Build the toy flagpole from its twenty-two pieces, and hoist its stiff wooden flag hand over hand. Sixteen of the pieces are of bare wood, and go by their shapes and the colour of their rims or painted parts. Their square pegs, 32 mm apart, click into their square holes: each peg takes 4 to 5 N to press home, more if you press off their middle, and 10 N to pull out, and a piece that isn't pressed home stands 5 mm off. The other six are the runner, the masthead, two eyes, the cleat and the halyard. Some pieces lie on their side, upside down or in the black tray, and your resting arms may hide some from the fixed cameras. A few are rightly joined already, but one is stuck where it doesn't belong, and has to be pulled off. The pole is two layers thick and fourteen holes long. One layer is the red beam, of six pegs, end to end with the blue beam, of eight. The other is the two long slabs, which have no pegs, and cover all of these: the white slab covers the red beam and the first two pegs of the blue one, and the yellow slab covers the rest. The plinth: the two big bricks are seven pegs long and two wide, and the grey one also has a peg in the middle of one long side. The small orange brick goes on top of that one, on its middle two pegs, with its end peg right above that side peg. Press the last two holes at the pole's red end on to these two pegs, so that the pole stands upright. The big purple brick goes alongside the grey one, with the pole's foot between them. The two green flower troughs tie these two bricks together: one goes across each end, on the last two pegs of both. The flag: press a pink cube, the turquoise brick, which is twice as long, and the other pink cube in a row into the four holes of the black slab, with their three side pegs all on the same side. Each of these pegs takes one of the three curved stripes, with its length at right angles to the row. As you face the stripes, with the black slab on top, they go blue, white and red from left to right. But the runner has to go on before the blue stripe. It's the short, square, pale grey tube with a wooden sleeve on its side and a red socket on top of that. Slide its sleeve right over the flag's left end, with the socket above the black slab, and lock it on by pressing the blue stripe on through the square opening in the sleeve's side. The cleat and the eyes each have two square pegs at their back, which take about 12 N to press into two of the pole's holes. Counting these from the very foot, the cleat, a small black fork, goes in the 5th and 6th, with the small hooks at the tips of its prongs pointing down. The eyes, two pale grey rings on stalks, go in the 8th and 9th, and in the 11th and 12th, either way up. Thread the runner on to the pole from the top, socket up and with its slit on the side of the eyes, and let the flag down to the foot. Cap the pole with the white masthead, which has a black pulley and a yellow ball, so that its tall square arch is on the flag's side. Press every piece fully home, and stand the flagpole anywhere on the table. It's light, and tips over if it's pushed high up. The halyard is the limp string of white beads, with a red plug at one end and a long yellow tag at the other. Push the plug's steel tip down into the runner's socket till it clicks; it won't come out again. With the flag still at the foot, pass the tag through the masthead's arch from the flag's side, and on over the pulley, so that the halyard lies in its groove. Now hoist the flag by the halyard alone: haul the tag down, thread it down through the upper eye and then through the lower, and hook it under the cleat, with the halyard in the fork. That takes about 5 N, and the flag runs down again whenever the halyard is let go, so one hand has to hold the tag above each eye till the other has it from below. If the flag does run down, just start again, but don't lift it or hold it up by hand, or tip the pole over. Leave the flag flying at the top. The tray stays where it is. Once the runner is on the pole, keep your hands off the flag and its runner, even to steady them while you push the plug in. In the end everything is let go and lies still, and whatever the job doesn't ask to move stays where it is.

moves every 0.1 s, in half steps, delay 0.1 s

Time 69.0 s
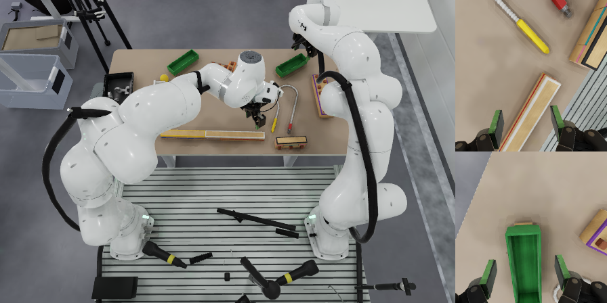C566 R587745490500600499555499416074e596663372 L526742397513599492550486415062e434637325

L427504526495480503500
L451498515497488502500
L458500511497488502500
L449504516496482505500
L427504526493480504500
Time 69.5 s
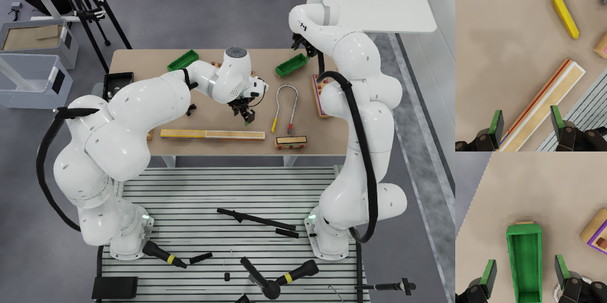C566 R587745490500600499555499416074e596662372 L512743402511599490563485424062e430635326

L451498515497488502500
L459500512497488502500
L449504516496484505500
L427504526494480506500
L452498516497488502500
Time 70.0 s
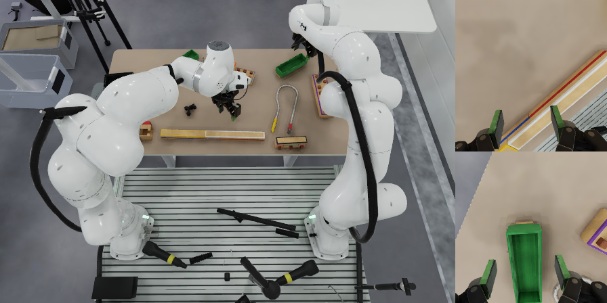C566 R587745490500600499555499416074e596662372 L497744407510599487575484436062e425633327

L459500512498488504500
L447504517496482505500
L427504526494480506500
L452500516497488502500
L460500511498488504500e482496508
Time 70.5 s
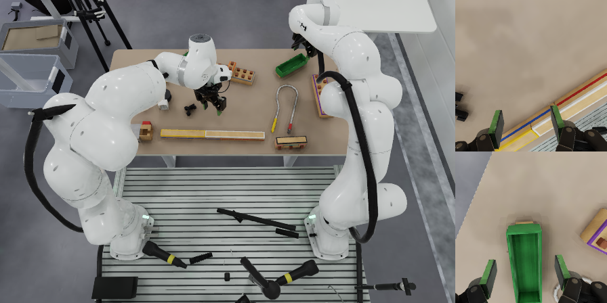C566 R587745490500600499555499416074e596662372 L482744413509598484584484448062e421632328

L449504516497484506500
L426502527494480506500
L453498515497488502500
L463500512498488504500
L449504516497482506500
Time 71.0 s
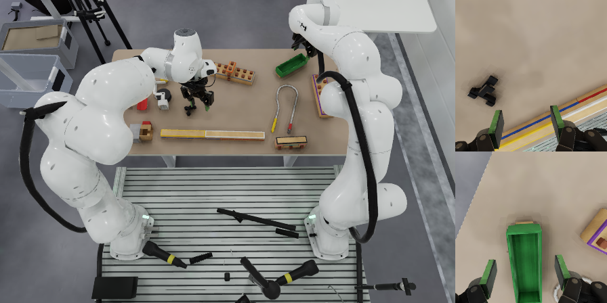C566 R587745490500600499555499416074e596662372 L469745417507598482591486460062e417631330

L425504525495480507500
L453502518498488504500
L462502515496488505500
L449504520497484506500
L427504529495482507500
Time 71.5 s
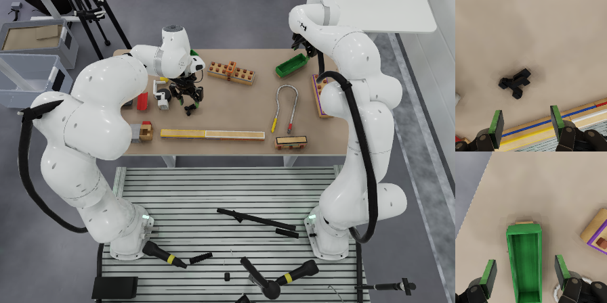C566 R587745490500600499555499416074e596662372 L455746422505598480596490475062e416631332

L452500516498488504500
L460502514496488505500
L449504520495484507500
L432504526495482507500
L455500519498488504500
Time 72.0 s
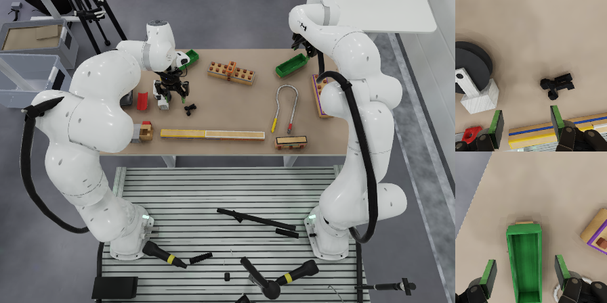C566 R587745490500600499555499416074e596662372 L440746428504597477599494490062e415633335

L469500511498490504500
L470502513498490504500
L465502516498490504500
L474502511498492504500
L482502508499494503500
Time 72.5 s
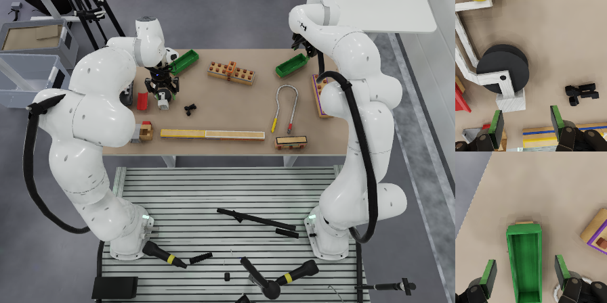C566 R587745490500600499555499416074e596662372 L430747431503597476600497500062e415634338

L486502508499496503500
L485500506498496501500
L485500506498496501500
L485500506498494501500
L487500505
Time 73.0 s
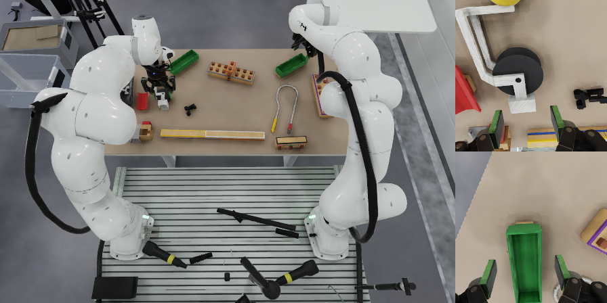C566 R587745490500600499555499416074e596662372 L426747432502597475600499504062e415635340

L493500504
hold
hold
hold
hold
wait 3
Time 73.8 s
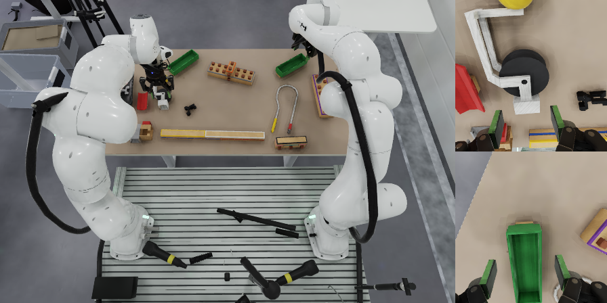C566 R587745490500600499555499416074e596662372 L425747433502597475600499505062e415635341

hold
R500522500
R498540501
R499544503500502500500
R498532504
R498520501
R498520501
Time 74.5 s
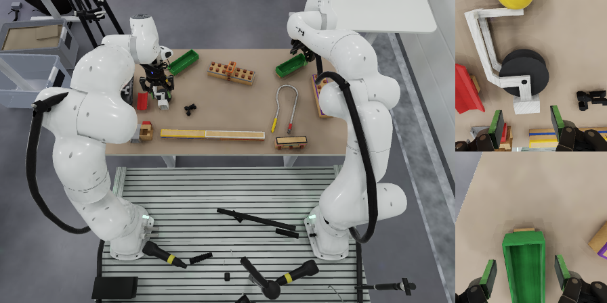C566 R587753490500600499554499416074e595664373 L425747433502597475600499505062e415635340

R499522503
R499514503
R499510503
R500510500
R500516500
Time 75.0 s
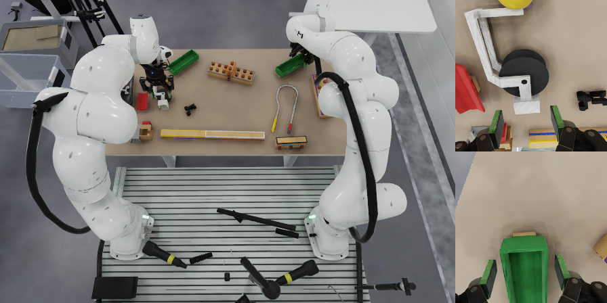C566 R587756490500600499554499416074e595665373 L425747433502597475600499505062e415635340

R499518503
R499510503500500500460
R499502503500500500460
R499498503500500500460
R498500501500500500460
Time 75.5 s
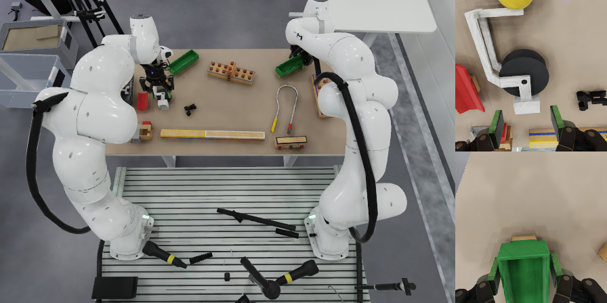C566 R587759490500600499554499416057e595666374 L425747433502597475600499505062e415635340

R500502500500500500460
R500502500500500500460
R500502500500500500460
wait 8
R504460486500504500490
R508420474500506500490
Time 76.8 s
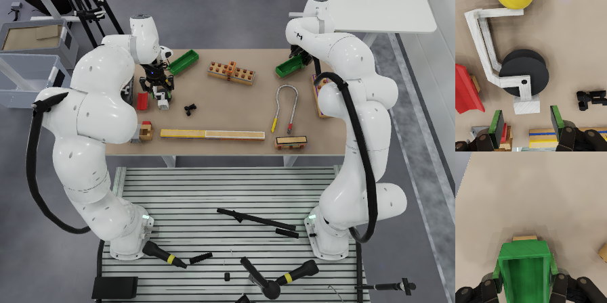C566 R587758490500600499554499416053e595664372 L425747433502597475600499505062e415635340

R517418449500510500490
R522454434498512501490
R523492431500512500490
R511494463502508499490
R511482459500508500490
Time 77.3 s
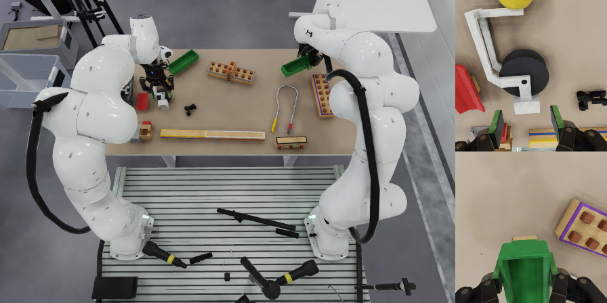C566 R592746477499600499546500411053e597649361 L425747433502597475600499505062e415635340

R517486449499512498490
R526488429500514500490
R513486455502508499490
R513492458500508500490
R518496451499512498490
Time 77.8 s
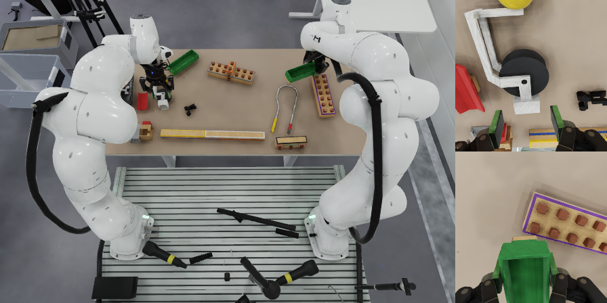C566 R595743465499600499538499407053e598639350 L425747433502597475600499505062e415635340

R527492431502512499490
R515486454502508499490
R513492458502508499490
R519498452499512498490
R526494429500514500490
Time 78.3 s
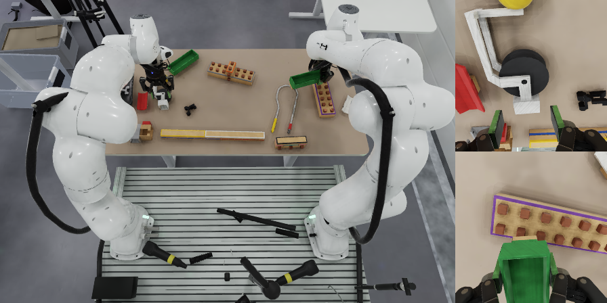C566 R600743452499600499528499404053e600633340 L425747433502597475600499505062e415635340

R516486456502508499490
R515490461502506499490
R519496452499512498490
R526492429499514498490
R516486456502508499490
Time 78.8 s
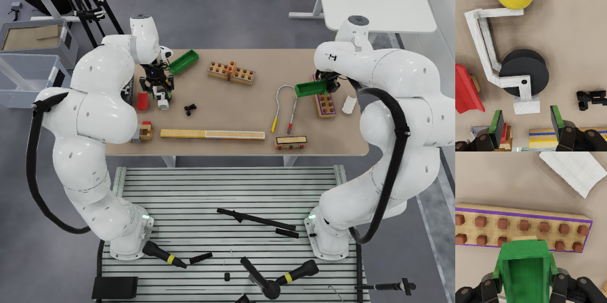C566 R605742437499600498518499402053e602629328 L425747433502597475600499505062e415635340

R512490461502508499490
R519494457500510500490
R522490443500510500490
R518484455502508499490
R509502472501506497490
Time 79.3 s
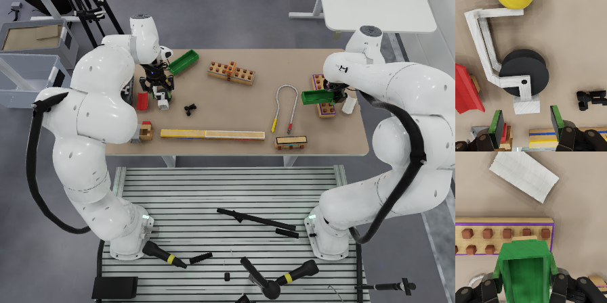C566 R610740424498600499510499400053e605625316 L425747433502597475600499505062e415635340

R508514482
R510514485499504498490
R509506488
R507502492502502499490
R505504493
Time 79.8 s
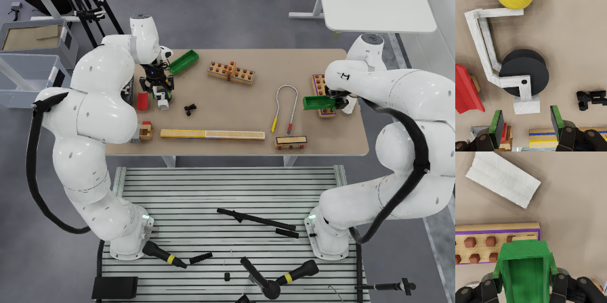C566 R611743419499600499506499400053e605625312 L425747433502597475600499505062e415635340

R506506490502502499490
R506504490499504498490
R505502493
R503498498
R503496501
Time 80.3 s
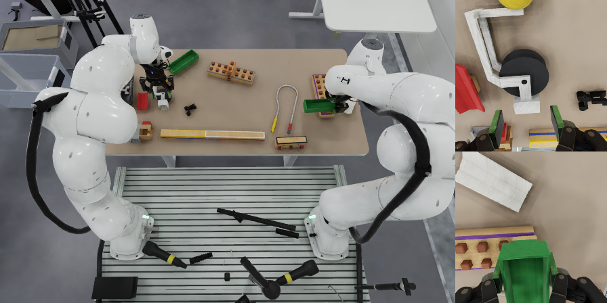C566 R612745417499600499504499400053e606625311 L425747433502597475600499505062e415635340

R502494503
R504494502
R501496502
hold
hold
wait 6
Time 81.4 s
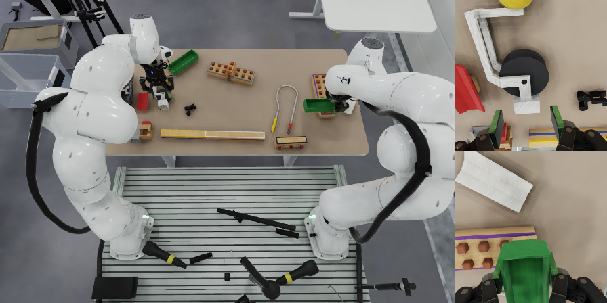C566 R612745417500600499504499400053e606625311 L425747433502597475600499505062e415635340

hold
R496502500
R491506501499502503490
R488508500
R489512502
R490514503
R495510503
R497506502
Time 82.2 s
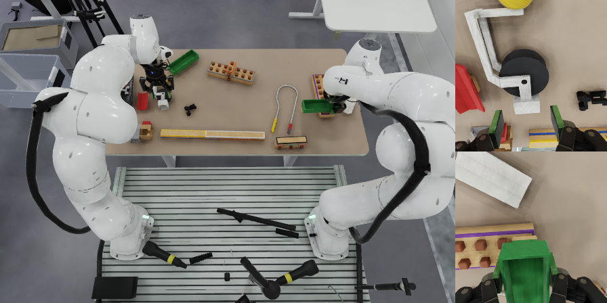C566 R610746417499600498503498400053e605625312 L425747433502597475600499505062e415635340

hold
hold
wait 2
R498508501
R501514502
R501518502
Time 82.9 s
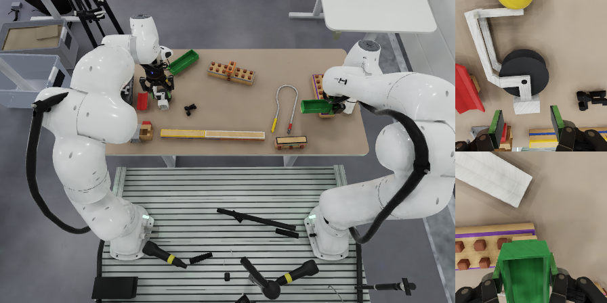C566 R610747417499600499503499400053e605625312 L425747433502597475600499505062e415635340

R501518502
R500518500
R500516500
R500516500
R500520500
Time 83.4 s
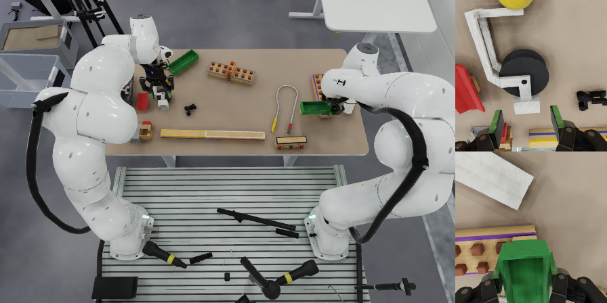C566 R610750417499600499503499400053e605625314 L425747433502597475600499505062e415635341

R500522500
R500500500
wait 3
L500522493
L500538488501498502500
L502540487
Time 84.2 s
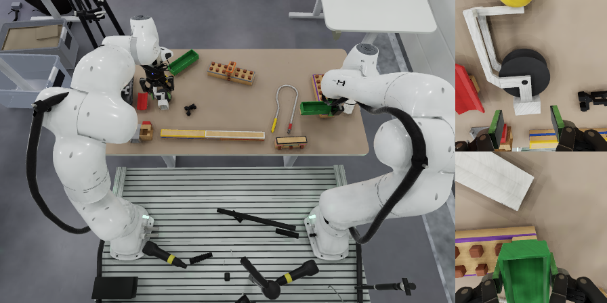C566 R610751417499600499503499400053e605625314 L425749432502597474600499505062e416635341

L504528491
L503518494
L501520495
L501520495
L501512497
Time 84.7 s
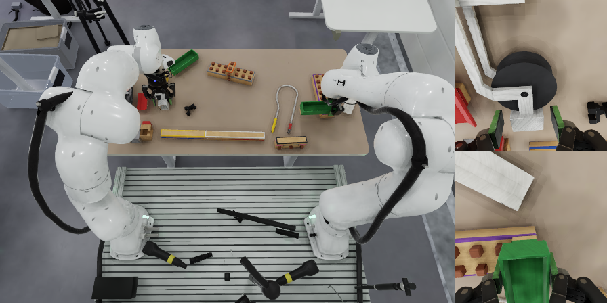C566 R610750417499600499503499400053e605625314 L425756430501597475600500506062e417636341

L501510497
L501512497
L502516496
L503516498
L502508499500500500460
